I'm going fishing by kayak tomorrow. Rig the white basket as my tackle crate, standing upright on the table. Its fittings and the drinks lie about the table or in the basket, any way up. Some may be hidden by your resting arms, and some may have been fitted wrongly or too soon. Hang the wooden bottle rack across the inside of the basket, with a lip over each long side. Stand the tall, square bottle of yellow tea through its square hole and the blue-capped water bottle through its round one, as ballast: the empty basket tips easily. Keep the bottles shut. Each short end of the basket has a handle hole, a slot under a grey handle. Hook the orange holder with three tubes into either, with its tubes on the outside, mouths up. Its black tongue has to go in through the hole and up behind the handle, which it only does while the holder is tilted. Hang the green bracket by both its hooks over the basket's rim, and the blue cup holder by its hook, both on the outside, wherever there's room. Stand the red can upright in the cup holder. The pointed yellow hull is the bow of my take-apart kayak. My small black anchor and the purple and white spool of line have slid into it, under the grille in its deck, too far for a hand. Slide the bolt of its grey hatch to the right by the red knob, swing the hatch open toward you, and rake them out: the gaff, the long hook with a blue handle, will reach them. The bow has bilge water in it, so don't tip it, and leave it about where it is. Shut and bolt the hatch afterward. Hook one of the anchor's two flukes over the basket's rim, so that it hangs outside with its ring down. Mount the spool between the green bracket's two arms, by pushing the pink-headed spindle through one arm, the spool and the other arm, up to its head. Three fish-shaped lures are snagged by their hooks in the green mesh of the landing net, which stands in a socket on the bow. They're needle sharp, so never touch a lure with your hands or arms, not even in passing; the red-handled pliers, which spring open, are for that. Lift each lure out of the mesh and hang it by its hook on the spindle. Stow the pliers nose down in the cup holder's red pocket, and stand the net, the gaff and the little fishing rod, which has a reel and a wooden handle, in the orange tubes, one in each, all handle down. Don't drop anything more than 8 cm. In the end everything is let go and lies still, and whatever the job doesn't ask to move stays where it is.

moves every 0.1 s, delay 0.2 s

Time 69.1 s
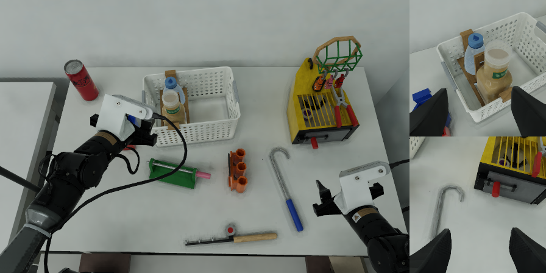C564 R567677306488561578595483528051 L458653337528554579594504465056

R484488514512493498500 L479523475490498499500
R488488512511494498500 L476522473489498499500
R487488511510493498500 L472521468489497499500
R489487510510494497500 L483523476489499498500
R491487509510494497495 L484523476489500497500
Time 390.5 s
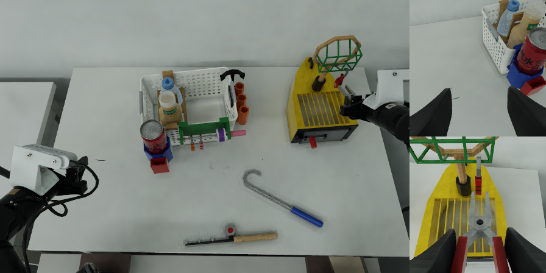C564 R589662351497568573600500504042 L429650310520558579597499475049

R498500504
R498499504
R497499504
R497499504
R497499504
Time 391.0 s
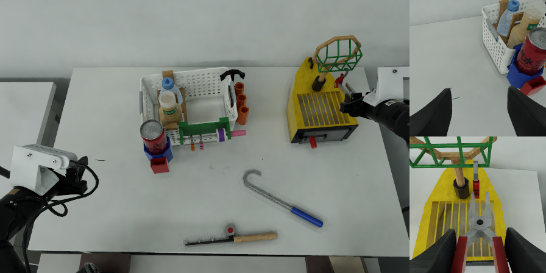C564 R589662353497568573600500504042 L429650310520558579597499475049

R497498505
R497498506
R497498506
R497499506
R497499506
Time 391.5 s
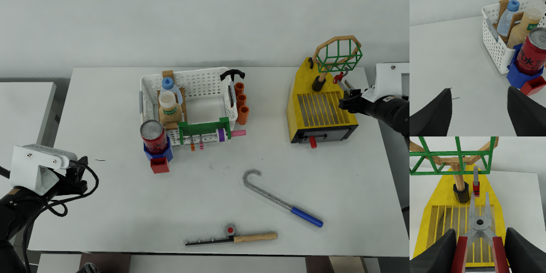C564 R589662355497568573600500503042 L429650310520558579597499475049

R497498503
R497498501
R498498499
R498498499
R497498499
